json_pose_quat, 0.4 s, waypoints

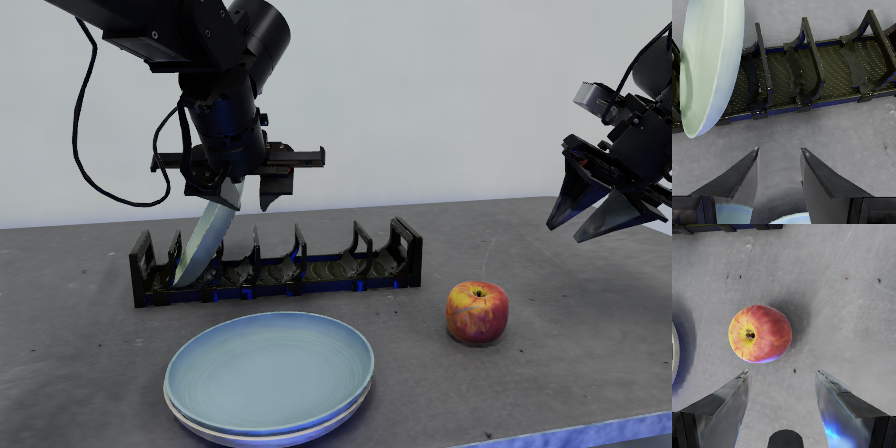R 270 -280 142, 37 43 -82, 12 -90 -42, 41. L 372 58 161, 65 -16 -74, -22 -97 1, 26. Camera -213 88 314, 93 -21 -29, -22 -98 0
{"right": {"position": [0.270, -0.280, 0.142], "rotation": [0.224, -0.954, -0.014, -0.199], "gripper": 0.041}, "left": {"position": [0.372, 0.058, 0.161], "rotation": [0.047, 0.927, -0.103, 0.358], "gripper": 0.026}}

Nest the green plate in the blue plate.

{"right": {"position": [0.271, -0.209, 0.109], "rotation": [0.051, -0.965, -0.152, -0.206], "gripper": 0.086}, "left": {"position": [0.459, 0.095, 0.200], "rotation": [0.266, 0.917, -0.130, 0.268]}}
